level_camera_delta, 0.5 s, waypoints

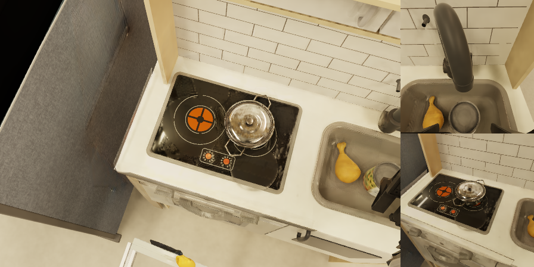R 363 700 116, 25 51 82, 95 2 -30, 74. Camera 819, -1 95 30, 100 1 0

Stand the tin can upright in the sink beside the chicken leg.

done
